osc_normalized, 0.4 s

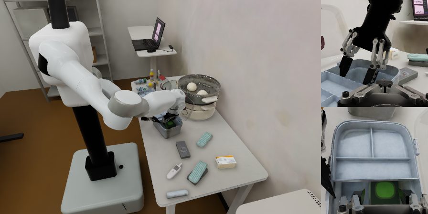R 497 -99 69, 2 46 -89, 95 28 17, 60. L 427 -125 98, 75 -63 -20, -65 -76 -1, 0. Camera 268 -931 822, 16 79 -59, 98 -20 0

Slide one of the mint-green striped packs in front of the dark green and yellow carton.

[0.003, -0.202, 0.349, 0.015, 0.014, -0.085, -0.33, 0.000, 0.000, 0.000, 0.000, 0.000, 0.000, 0.99]
